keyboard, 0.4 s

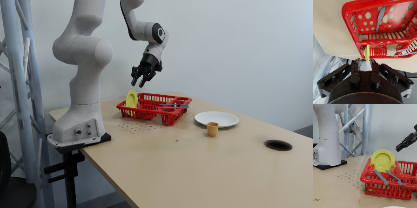R -93 333 1458, -39 72 -57, 85 5 -52, 36. Camera 480, 0 29 96, 100 0 0

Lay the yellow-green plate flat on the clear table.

-
